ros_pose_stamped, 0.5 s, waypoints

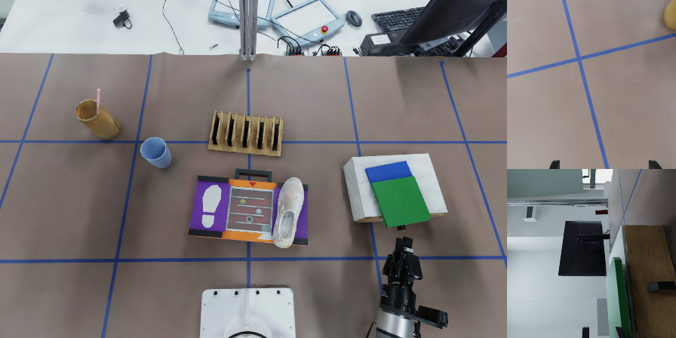R 235 -413 137, 94 -33 0, 0 1 -100, 29. L 437 797 240, 8 -4 -100, -26 -97 2, 88. Camera 191 -3 820, 35 -2 -94, -2 -100 2
right_pose: {position: {x: 0.2348, y: -0.4130, z: 0.1369}, orientation: {x: -0.408, y: 0.579, z: -0.574, w: 0.411}}
right_gripper: {position: 0.0293}
left_pose: {position: {x: 0.4366, y: 0.7970, z: 0.2402}, orientation: {x: 0.991, y: -0.130, z: 0.040, w: 0.014}}
left_gripper: {position: 0.0876}

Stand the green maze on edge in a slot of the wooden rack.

right_pose: {position: {x: 0.2686, y: -0.4228, z: 0.1069}, orientation: {x: -0.412, y: 0.577, z: -0.574, w: 0.410}}
right_gripper: {position: 0.0298}
